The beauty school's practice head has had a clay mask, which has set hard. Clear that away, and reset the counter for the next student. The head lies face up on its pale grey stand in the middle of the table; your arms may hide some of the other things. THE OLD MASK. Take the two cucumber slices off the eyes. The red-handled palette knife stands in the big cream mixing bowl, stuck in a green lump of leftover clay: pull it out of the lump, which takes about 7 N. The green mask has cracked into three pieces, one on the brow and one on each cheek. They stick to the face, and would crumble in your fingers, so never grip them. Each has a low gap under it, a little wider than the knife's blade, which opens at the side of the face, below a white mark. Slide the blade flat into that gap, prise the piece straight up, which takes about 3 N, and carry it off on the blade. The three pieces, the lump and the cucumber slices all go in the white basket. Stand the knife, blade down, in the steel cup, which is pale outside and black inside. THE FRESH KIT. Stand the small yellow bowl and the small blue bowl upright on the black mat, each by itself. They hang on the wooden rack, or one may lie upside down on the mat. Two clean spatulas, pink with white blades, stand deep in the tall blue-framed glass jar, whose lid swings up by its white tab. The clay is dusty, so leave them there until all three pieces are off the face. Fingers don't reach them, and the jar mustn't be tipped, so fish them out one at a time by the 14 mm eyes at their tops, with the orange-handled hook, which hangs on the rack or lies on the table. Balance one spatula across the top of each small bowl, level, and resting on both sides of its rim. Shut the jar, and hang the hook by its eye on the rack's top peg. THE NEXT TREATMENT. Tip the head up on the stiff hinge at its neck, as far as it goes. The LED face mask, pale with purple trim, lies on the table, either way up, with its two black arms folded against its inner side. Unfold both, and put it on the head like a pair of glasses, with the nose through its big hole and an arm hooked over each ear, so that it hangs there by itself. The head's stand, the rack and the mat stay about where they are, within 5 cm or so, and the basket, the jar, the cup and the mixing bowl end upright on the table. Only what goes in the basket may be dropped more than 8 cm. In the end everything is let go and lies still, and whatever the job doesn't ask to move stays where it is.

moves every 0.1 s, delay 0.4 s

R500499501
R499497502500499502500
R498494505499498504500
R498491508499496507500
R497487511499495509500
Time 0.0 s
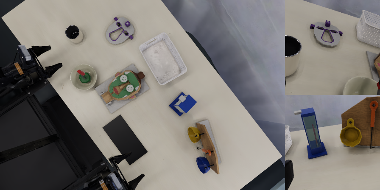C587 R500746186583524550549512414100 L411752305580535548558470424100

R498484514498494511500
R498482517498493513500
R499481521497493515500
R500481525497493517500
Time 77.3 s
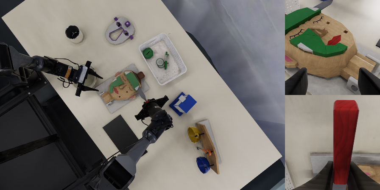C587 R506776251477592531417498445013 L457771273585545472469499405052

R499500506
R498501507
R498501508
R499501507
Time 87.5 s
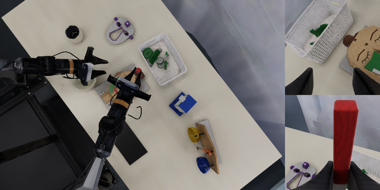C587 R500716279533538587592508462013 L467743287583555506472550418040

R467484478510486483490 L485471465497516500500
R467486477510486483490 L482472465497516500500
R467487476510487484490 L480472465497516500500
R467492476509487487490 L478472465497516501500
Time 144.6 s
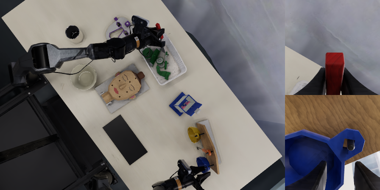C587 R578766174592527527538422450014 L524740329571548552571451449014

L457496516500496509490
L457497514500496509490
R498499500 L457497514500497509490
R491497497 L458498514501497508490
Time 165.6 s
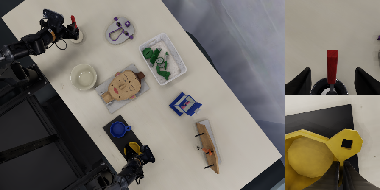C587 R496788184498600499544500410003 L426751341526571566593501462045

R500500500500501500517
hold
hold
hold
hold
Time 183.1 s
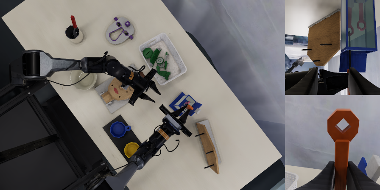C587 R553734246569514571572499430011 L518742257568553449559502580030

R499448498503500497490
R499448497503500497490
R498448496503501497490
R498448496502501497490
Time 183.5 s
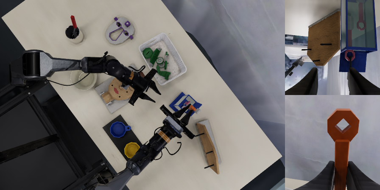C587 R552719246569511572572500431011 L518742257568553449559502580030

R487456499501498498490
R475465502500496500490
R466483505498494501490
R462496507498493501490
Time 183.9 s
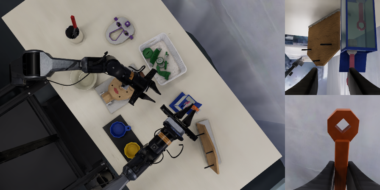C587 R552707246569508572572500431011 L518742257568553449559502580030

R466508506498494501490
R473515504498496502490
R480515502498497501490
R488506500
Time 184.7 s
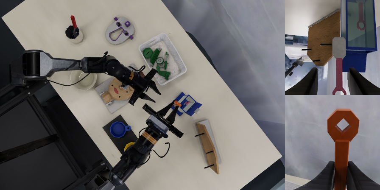C587 R535706250561515578579499439011 L518742257568553449559502580030

R493497500502498498490
R493497500502499498490
R492497501
R493497500502499498490
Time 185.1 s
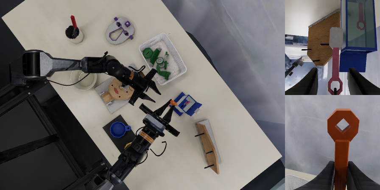C587 R533709250560516578580500439011 L518742257568553449559502580030

R495494499
R498492499
R498490499
R498490499
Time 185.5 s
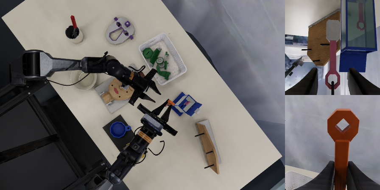C587 R531711250559517579580500440011 L518742257568553449559502580030

R498490499
R499490499
R499492499
R500495500
R500497500
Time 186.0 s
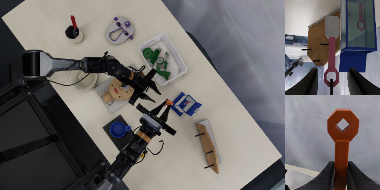C587 R530711250559517579580500441011 L518742257568553449559502580030

R500498500
hold
hold
hold
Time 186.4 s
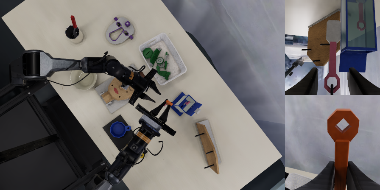C587 R530710250559515580581500441011 L518742257568553449559502580030

hold
L508507495
L514512490
L515514489501500500500
L513514488
L512511490
L511508492501500499500
L509506493
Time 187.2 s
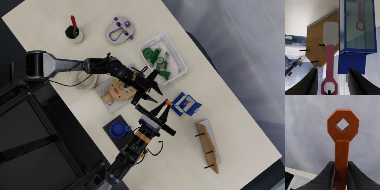C587 R530710250559514580581500441011 L522745255568553449559502581030

L506504495
L505503495
L505503495
L506503495
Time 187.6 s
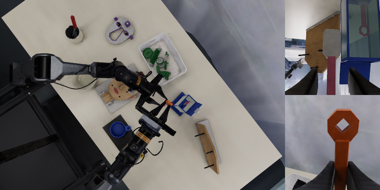C587 R530709250559514580581500441011 L525748252568553449559501581030

L506504495
L505503496
L502502497
L501501498
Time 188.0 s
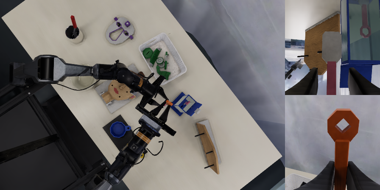C587 R530709250559514580581500441011 L527750251568553449559501581030

hold
hold
hold
hold
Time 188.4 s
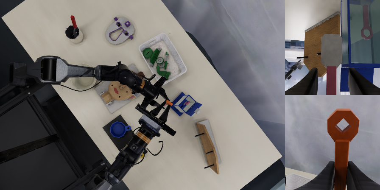C587 R530709250559514580581500441011 L528751250568553449559501581030

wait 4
L500499500500500500469
L500499500500500500469
L500500500500500500484
L499502501500500501491
L499502501500500500491
L499502500500500500491
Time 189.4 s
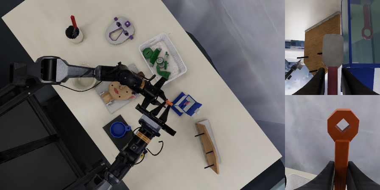C587 R530710250559515580581500441011 L529750249568553449560500580009

hold
hold
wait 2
R498501501
R496503503
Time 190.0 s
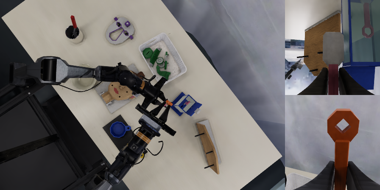C587 R530710250559515580581500441011 L529751250568553450559500581009

R493504505
R491505507
R489497508
R489488508
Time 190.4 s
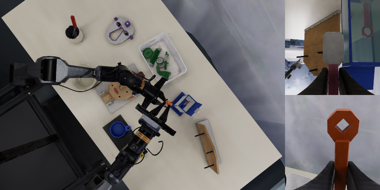C587 R530710250559515580581499441011 L529751250569553450559500581009

R494478507
R501469505
R515488502500503501490 L503498494503504499491
R527511500498504502490 L506495487506507497491
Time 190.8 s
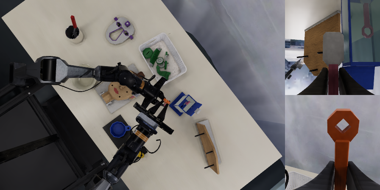C587 R527710252559515579580498441011 L528751250569553450559500581009

R535527499497505503490 L502497484511512494491
R538533501497505503490 L495499481514516492491
R537531502498505501490 L491502481516518490491
R537528501499505501490 L491503482516519489491
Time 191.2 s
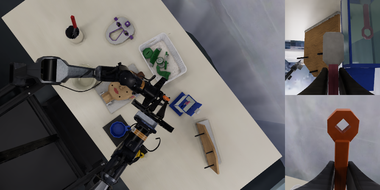C587 R529701254560511579580499440011 L529752249568553449561498579009

R538527500500505501490 L490504483517519489491
R538527500500504501490 L490505484517518489491
R538527500500504501490 L490506484517519489491
R537527500499504501490 L489507483517519489491
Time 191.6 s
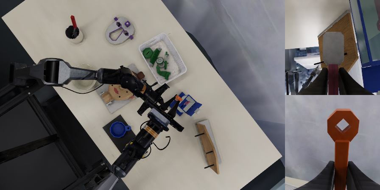C587 R541710254564514575576499435011 L527753243562556445574482565009

R525520500499503501490 L489507483517519490491
R513513500 L490507484517519490491
R506508500 L490506484517519489491
R504506499 L490505484517519489491
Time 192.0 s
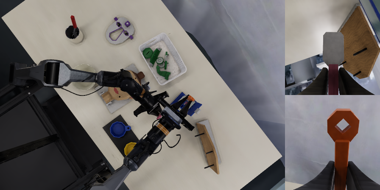C587 R553717254568514572573499432011 L524755238556559442582464544009

R503507499 L491503484517519488491
R503507499 L491503484517519488491
R503507499 L491504484517519488491
R502505499 L491504484517519489491
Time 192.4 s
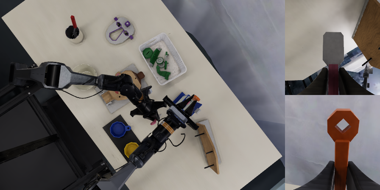C587 R555719254568513572572499431011 L520759233549564441586452518009

R501503499 L491504485517519489491
L491504485517519489491
L491504485517519488491
L492504485517519488491
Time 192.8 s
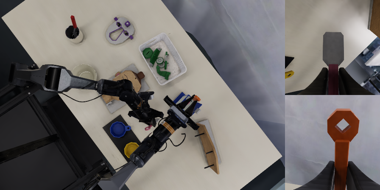C587 R556720254569514571572499431011 L516761228544569443581442491009

L492504485516519488491
L492504485516519488491
L492504485517519488491
L493504485517519488491
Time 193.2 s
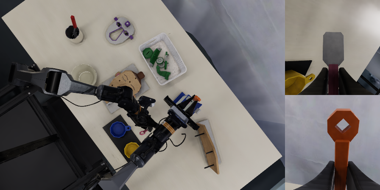C587 R556720254569514571572499431011 L512763223539575446570438464009

L493504485517519488491
L493504486516519488491
L493504486516519489491
L493503486516518488491
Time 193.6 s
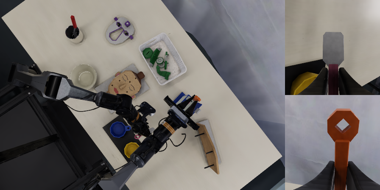C587 R556720254569514571572499431011 L509766217536580451553440440009

L493503486517518488491
L494503485517519488491
L494502485516519488491
L494502486516519488491
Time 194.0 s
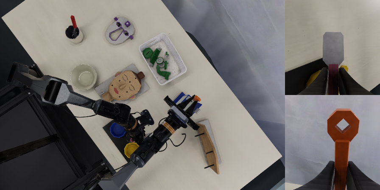C587 R556720254569514571572499431011 L505769212534584458533447422009

L494503486516519488491
L494503485516519488491
L494503485516519488491
L495502485516518488491
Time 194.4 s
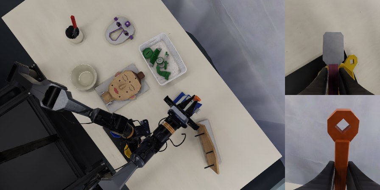C587 R556721254569515571572499431011 L502771207534587465510460409009

L495502485516518488491
L495502485516518488491
L496506486515518488491
L497509488512516489491
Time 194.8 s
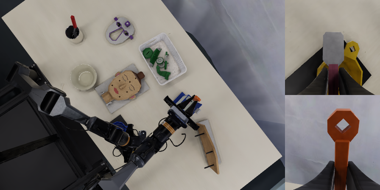C587 R556721254569515571572499431011 L498774201536589473486476404009

L500509491509512491491
L503510495505507494491
L505508497503503495491
L505507498501502496491
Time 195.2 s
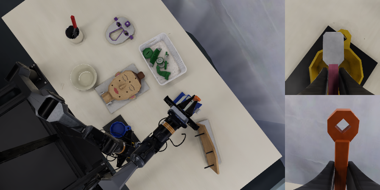C587 R556721254569515571572499431011 L494777196540590480465494406009

L505506499500501496491
L505506499500501497491
L506506499500501497491
L506505499500501497491
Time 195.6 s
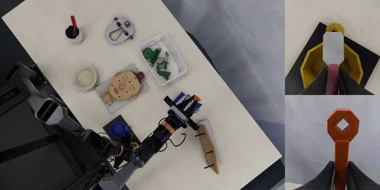C587 R556721254569515571572499431011 L494781195541589482459500409009

L505502498500500497491
L505500499500500497491
L505498498500500497491
L505497498499501497491
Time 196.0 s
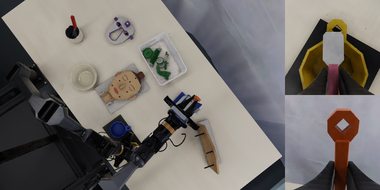C587 R556721254569515571572499431011 L494784195541589482459500409009

L505496498499500497491
L505496498499500497491
L504496498
L502497499
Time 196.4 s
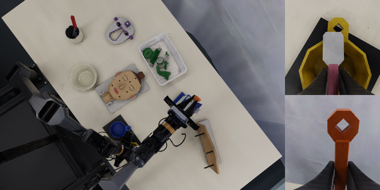C587 R556721254569515571572499431011 L494785195541590482459501409009

L501498499
L501498499
hold
hold
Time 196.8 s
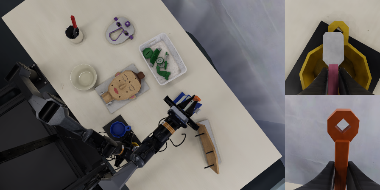C587 R556721254569515571572499431011 L495785195543589482459501409009

R499505502 L501501498
R499510503 L503502496
R498522503 L503504496
R497530504 L502506497
R497534504 L500505499
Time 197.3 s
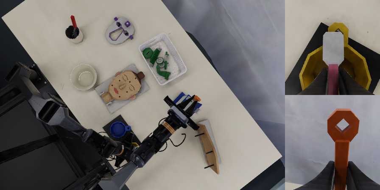C587 R556721254569515571572499431011 L495785195543588481459501409009

R497532504 L500503500
R498524503
R498519502
R499515502
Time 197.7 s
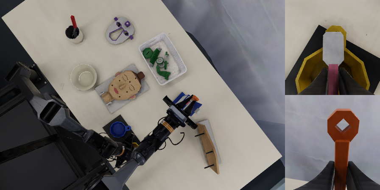C587 R555729254568515572572499431011 L496786194543588481459501409009

R499513501
R499510501
R499508501
R499508501
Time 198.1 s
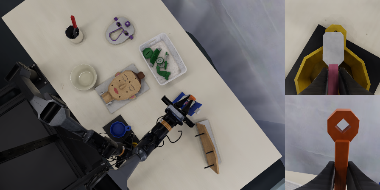C587 R555737255568515572573499431011 L496786194543588481459501409009

R499509501
R499510501
R499509501
R499506501
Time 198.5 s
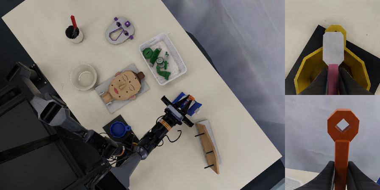C587 R555740255568515572573500431011 L496786194544588481459501409009

R499503501
hold
hold
hold
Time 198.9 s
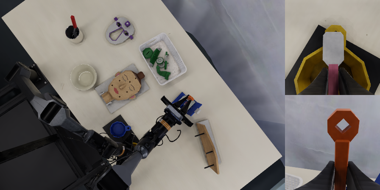C587 R555743255568515572573500431011 L496786194543588481459501409009

hold
hold
hold
hold
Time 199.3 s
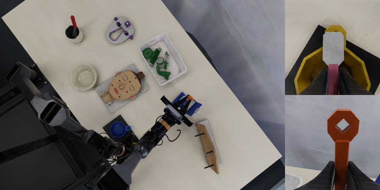C587 R555743255568514572572499431011 L496786194543588481459501409009

R503500497 L500501500500500500521
R506500494 L500501500500500500521
R509500492 L500500500500500500515
R510500490
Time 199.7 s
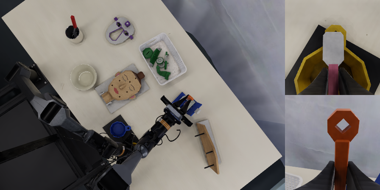C587 R555743255568515571572499431011 L496786194543588481459501409009

R509499491
R508498493
R505498496
R503498498
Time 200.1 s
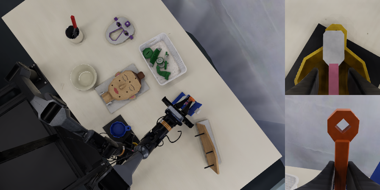C587 R557743253569515571572499430011 L495786194543588482459501409029

R502494499 L499492500
R502490500 L497485501
R502481499 L498473504499500499500
R501472499501500499490 L499463505499500497500
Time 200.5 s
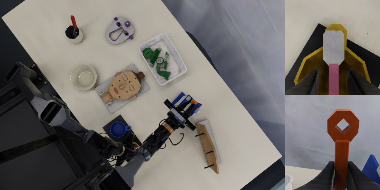C587 R558743251569515571572499430011 L495786194543588482459501409029

R501460499502500498490 L511467510498498494500
R500454499503500497490 L523476514497496491500
R500450498503500497490 L533485519496495489500
R499450498502500498490 L539488522495494487500
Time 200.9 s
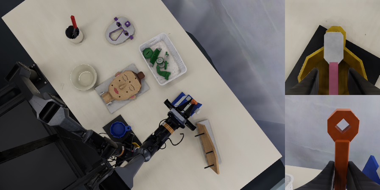C587 R558741251569516571572499431011 L495780194544588481459501409029

R499451498502500498490 L540487523494494486500
R499451497 L539486523494495485500
R499451497502500498490 L537485522494496485500
R499451496502500498490 L536483523494496485500
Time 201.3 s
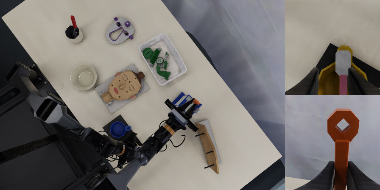C587 R558728251569512571572499431011 L503774198554582480462502407029

R500465496 L535480523493496485500
R501479496 L535479524493497484500
R501489496 L534478525493497484500
R501492497 L532477525493498484500
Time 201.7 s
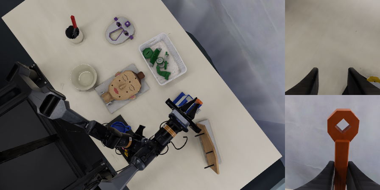C587 R557714251569509572572500431011 L515771205566571478467502406029

R502491497 L530476526493499483500
R501491497 L529476526493500483500
R501492497 L526475527493500483500
R501494498 L525474529493500483500
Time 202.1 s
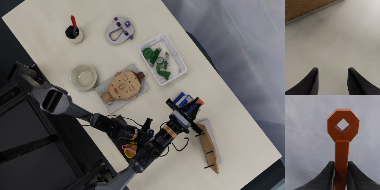C587 R557711251569509572572500431011 L526765212578558476471500404029

R501497499 L521475530494501482500
L519474531494501482500
L516474532495501482500
L514472532494501482500
